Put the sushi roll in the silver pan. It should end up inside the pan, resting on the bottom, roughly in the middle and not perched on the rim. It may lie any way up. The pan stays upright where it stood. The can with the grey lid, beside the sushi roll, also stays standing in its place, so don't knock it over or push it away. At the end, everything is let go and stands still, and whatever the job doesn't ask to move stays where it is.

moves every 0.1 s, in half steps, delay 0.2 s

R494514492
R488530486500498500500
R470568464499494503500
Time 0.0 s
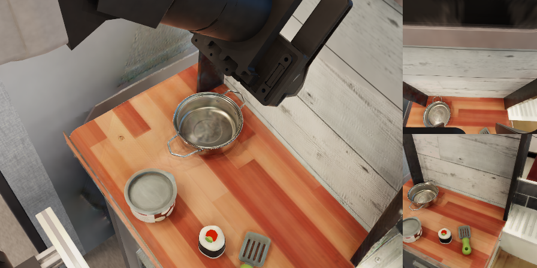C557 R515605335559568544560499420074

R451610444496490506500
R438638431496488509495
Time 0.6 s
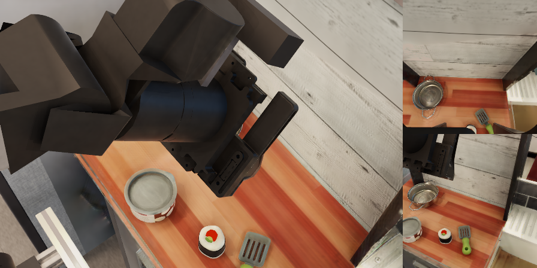C557 R504628319557569543561499421067

R446638456502476504500
R458628474502476504495
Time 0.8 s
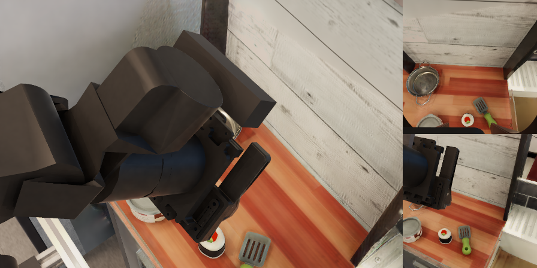C557 R500638313556570544563499422060

R469614489503476501500
R484580504504478498500
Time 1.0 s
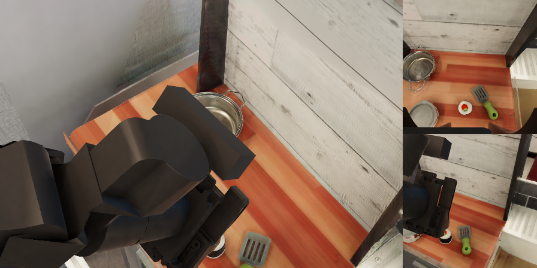C557 R496649308554571545564500424056

R494558510505482497500
R498534510504488498500
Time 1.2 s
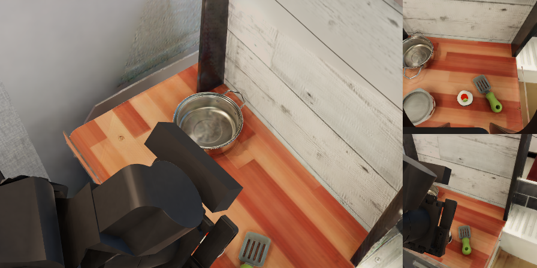C557 R494655308552571547568499426055

R494524510503490501500
R488522506502492504500
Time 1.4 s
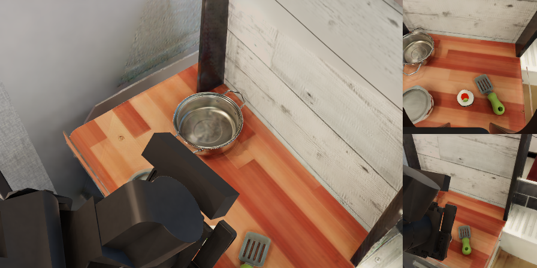C557 R495657308552570549569498428055

R482524505503494505500
R479526504502494508500
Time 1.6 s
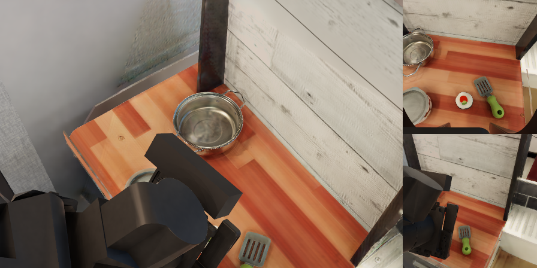C557 R496657308553569549570497429055

R477528503501496511500
R476526501501496511500
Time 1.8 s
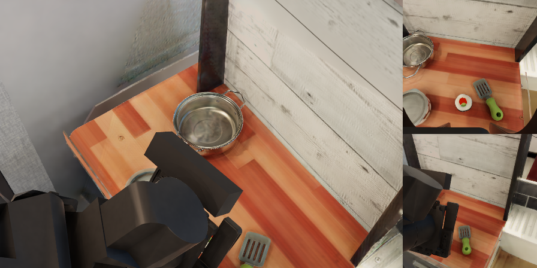C557 R497657309553568550570497429055

R485516501501498506500
R491510500
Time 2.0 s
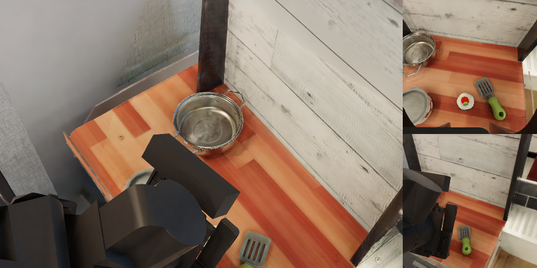C557 R495658309551569551571499430055

R497504499
hold
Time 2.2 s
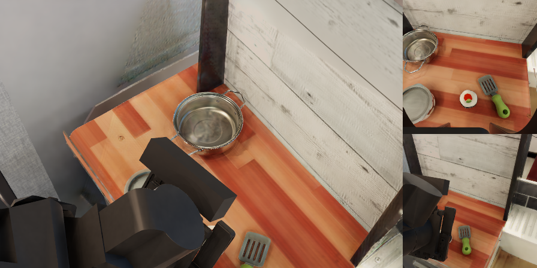C557 R494659309550569552572500430055

hold
hold
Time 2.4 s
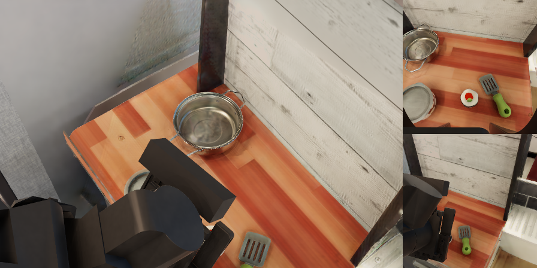C557 R494660309550570552572500430055

R521492510502504495500
R541484519503508487500
R559488537503508485500
R571492551505508484500
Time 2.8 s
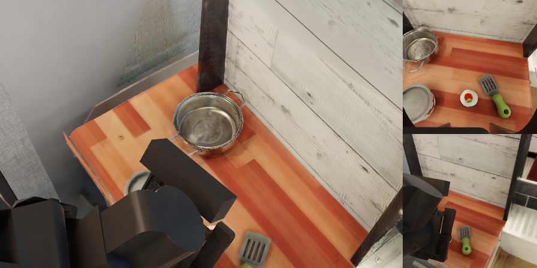C557 R495660310550569552572500430055

R567508547504506487500
R565514539503508485500
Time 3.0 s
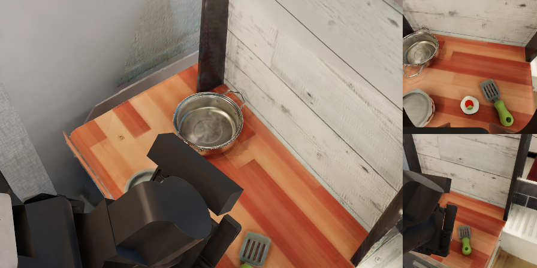C557 R497662314549569553573501432055

R555512528503508485500
R542514521503506487500
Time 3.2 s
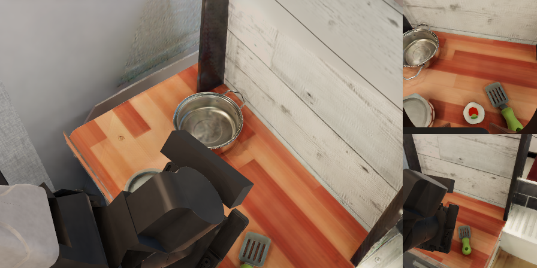C557 R498666316547571553573503432055

R525514510499506494500
R511516503497506499500
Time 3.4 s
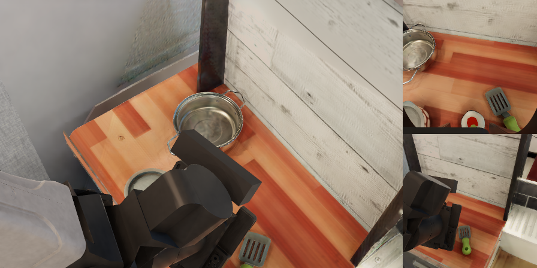C557 R501668318548570553573502432055

R505508502497506499500
R504504500497506499500
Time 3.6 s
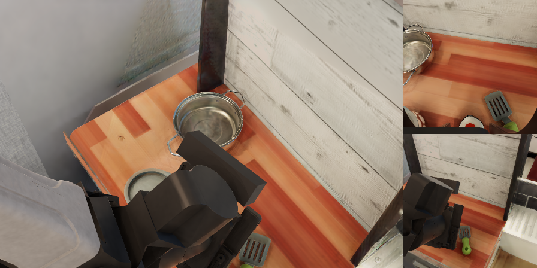C557 R502670318548570553573502432055

R506500499496506497500
R506500499496506497500
